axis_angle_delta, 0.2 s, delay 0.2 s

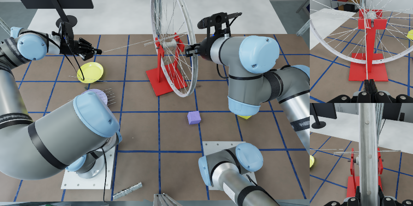R 358 -116 491, 72 26 -64, 35 -94 0, 24. L 461 296 363, 31 -78 -55, -93 -36 0, 4. Camera -114 24 942, 46 0 -89, 0 -100 0

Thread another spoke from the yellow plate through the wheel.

right position: 0.0 0.0 0.0; rotation: -0.10 0.47 0.88 0.1; gripper: 0.0
left position: 1.2 -3.4 -0.1; gripper: 0.0
